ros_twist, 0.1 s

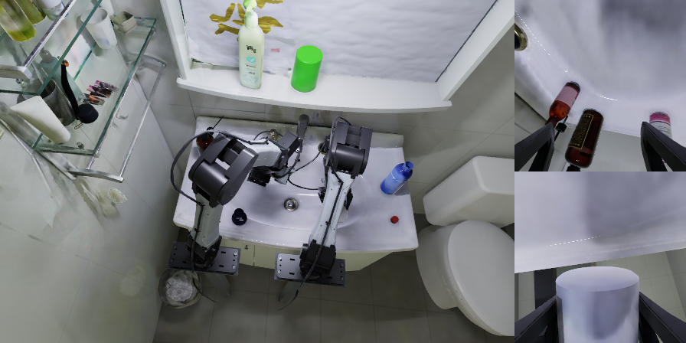R 215 -259 72, -77 -20 -61, 15 -98 14, 61. L 327 34 131, 35 32 -88, -93 21 -30, 76. Camera -174 -3 1031, 48 3 -88, 10 -100 2

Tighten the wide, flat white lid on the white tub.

right_twist: {linear: {x: -0.003, y: -0.195, z: -0.039}, angular: {x: -0.11, y: 0.60, z: 1.38}}
right_gripper: {position: 0.020}
left_twist: {linear: {x: 0.134, y: 0.105, z: -0.100}, angular: {x: 1.20, y: 0.05, z: -0.70}}
left_gripper: {position: 0.078}
